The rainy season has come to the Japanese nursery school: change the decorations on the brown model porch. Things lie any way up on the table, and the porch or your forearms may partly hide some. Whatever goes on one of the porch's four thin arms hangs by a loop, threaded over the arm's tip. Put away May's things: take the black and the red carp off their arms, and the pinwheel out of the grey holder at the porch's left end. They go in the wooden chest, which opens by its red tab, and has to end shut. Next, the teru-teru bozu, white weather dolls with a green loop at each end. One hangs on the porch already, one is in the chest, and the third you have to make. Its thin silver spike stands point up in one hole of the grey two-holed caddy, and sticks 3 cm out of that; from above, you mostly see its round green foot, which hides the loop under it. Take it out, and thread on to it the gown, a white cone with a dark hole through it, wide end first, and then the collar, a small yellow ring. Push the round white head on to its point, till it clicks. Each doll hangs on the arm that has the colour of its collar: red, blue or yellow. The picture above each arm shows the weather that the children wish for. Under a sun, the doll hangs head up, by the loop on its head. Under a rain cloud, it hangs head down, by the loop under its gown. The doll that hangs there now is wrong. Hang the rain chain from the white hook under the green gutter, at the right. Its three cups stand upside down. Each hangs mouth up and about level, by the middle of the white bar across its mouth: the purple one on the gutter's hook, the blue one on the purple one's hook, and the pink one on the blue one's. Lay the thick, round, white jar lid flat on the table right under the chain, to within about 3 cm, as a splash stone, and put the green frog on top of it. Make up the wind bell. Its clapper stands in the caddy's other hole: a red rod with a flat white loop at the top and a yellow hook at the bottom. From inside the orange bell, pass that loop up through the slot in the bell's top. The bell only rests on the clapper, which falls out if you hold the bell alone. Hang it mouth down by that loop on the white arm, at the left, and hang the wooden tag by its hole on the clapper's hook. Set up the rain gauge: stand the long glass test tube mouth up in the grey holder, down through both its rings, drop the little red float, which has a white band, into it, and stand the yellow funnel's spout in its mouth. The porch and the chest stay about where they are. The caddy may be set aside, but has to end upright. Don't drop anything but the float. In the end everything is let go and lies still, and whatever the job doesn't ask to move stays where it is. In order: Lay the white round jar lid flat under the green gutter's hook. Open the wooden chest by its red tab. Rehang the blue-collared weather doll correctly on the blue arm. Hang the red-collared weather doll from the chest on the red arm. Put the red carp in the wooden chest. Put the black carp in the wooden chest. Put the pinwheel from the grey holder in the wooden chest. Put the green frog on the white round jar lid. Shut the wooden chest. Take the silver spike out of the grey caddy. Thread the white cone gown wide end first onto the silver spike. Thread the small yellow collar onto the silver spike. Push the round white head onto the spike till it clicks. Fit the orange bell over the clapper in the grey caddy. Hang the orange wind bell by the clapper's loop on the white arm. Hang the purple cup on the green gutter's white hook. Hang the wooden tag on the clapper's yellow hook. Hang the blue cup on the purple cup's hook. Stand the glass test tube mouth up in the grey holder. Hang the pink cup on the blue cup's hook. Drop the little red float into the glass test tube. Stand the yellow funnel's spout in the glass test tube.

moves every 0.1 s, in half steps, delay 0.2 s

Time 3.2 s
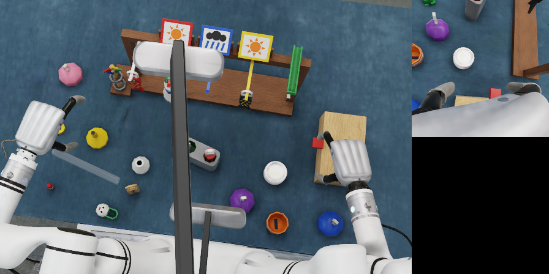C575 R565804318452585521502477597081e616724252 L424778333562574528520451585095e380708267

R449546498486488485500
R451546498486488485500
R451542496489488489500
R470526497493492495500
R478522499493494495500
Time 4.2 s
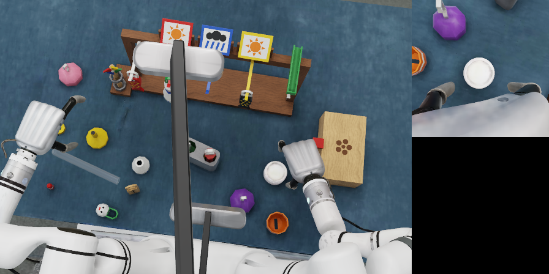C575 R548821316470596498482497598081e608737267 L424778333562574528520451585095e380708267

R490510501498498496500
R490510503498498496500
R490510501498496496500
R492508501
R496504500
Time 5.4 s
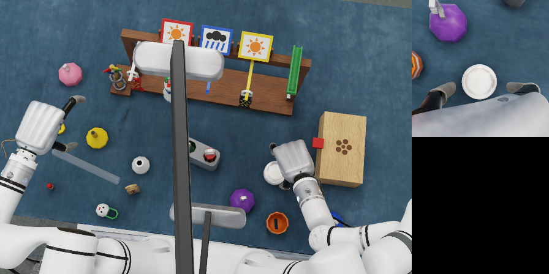C575 R545827316475597494480501598073e605741271 L424778333562574528520451585095e380708267

R497516494
R500510496
R498510498
R498514498
R496516496
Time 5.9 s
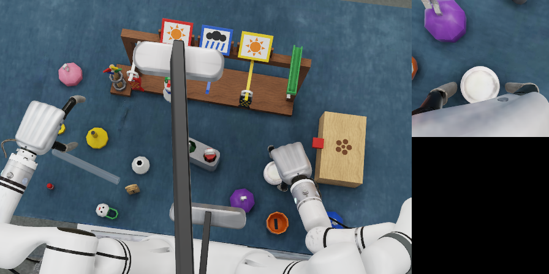C575 R545830316475597494480501598073e603744270 L424778333562574528520451585095e380708267

R498512496
R498506496
hold
R500502498500500500460
R502500498500500500460
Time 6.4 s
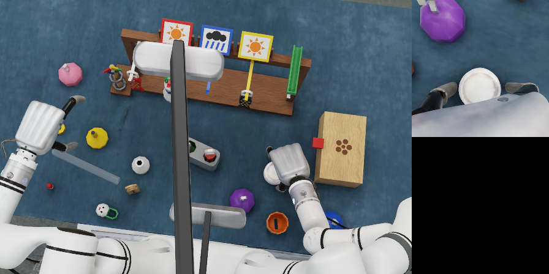C575 R544832316475597494479501598073e602745270 L424778333562574528520451585095e380708267

R502500498500500500460
R502500498500500500460
R500500500500500500460
hold
hold
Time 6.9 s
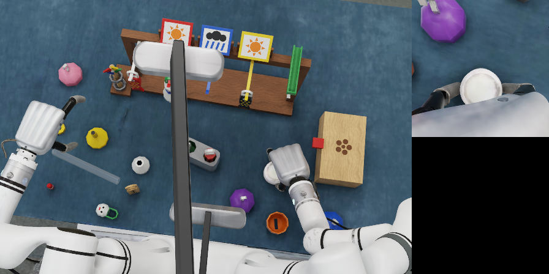C575 R544832315475597494479501598059e603744271 L424778333562574528520451585095e380708267

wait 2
R500470500
R500442500
R500444534
R501462560
R499478546502502500490
R497494547
R497504563
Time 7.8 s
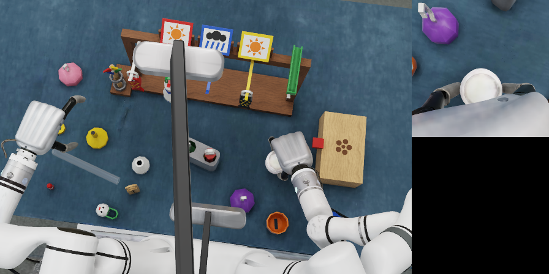C575 R544822322475597494480501598059e603737276 L424778333562574528520451585095e380708267

R499502575502502500490
R500502550
R499502540
R496504539
R498502538
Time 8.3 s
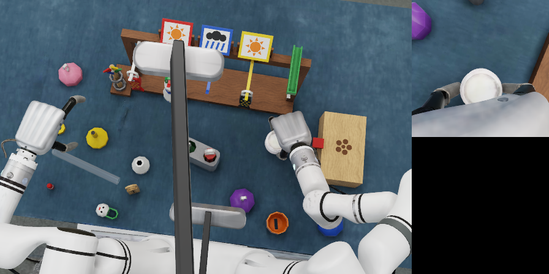C575 R544824335475597494481501598059e600734283 L424778333562574528520451585095e380708267

R497500530
R497500525
R496500521
R498500518500502502490
R496500517
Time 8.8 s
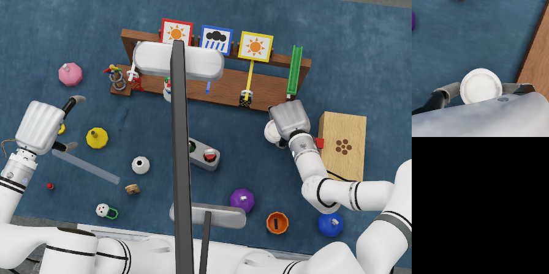C575 R544824343475597494481501598059e598733286 L424778333562574528520451585095e380708267

R498500516
R496500517
R497498512
R497498506
R496498502
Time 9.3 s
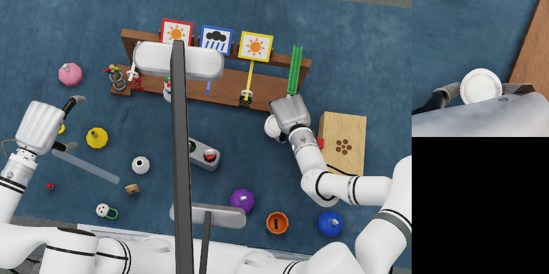C575 R544825346474597494482501598059e597733287 L424778333562574528520451585095e380708267

R496498502
R496498502
R496498502
R498498502
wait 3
R500512502498500500490
R502524502496500502490
R500526498
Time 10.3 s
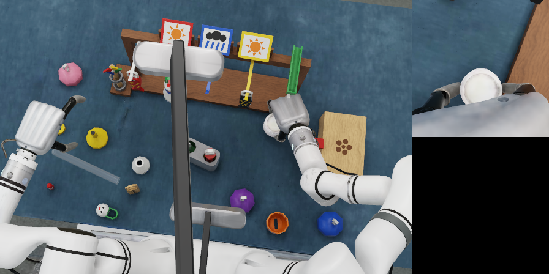C575 R544825347474596494482501598059e597733287 L424778333562574528520451585095e380708267

R502522496496498502490
R500520496
R504518496496500500490
R501514494
R502514496496500500490
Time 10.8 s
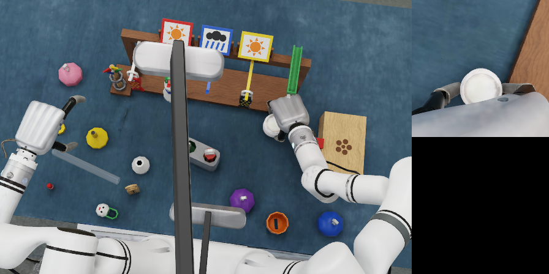C575 R544830347472596492482503598059e596736287 L424778333562574528520451585095e380708267

R502516496
R500514496496498500490
R500508496
R501506494
R501506494498500500519
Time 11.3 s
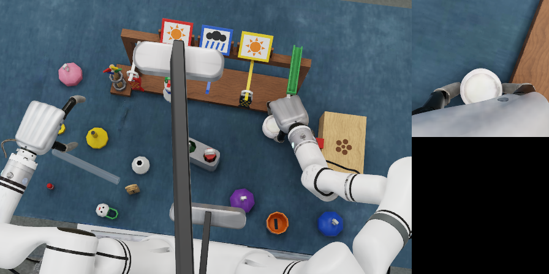C575 R544832347471595491481504598059e596736287 L424778333562574528520451585095e380708267

R501506494498500500519
R501506494498500500515
R501504494498500500507
R501504494498500500506
R501504494498500500506
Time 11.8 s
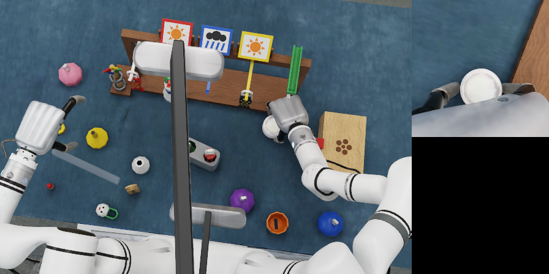C575 R544832347471595490481504598064e596736287 L424778333562574528520451585095e380708267

R502504496498500500506
R502504496498500500506
R502504496498500500506
R502504496498500500506
R502504496498500500505
R502504496500500500505
R502504496500500500505
R502504496498500500505
R502504496498500500505
R502504498498500500505
R510474501498500498505
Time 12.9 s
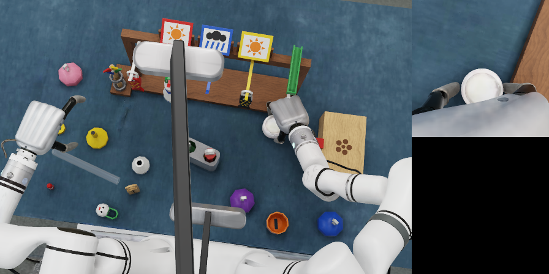C575 R544832347471595490481504598065e596735288 L424778333562574528520451585095e380708267

R521442504500500498505
R523442507502506486478
R521460508505512471477
R508482497502514468490
R507496495502516468500
R503502490502514468500
